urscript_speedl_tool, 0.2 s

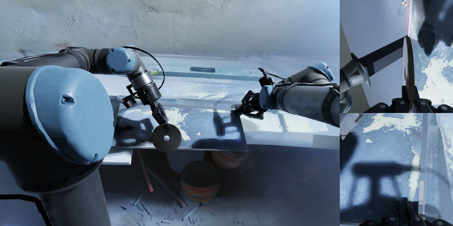R 259 707 442, -76 64 -7, -9 0 100, 11. L -27 668 353, 44 62 -65, 3 71 70, 7. Camera 1477, -2 85 53, 100 3 0

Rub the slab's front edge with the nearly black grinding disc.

speedl(in_tool([0.000, 0.000, 0.000, 0.00, 0.00, 0.00]), a=5) # right
rq_move(223) # right
speedl(in_tool([0.048, -0.001, -0.036, -0.01, 0.05, 0.03]), a=5) # left
rq_move(255) # left
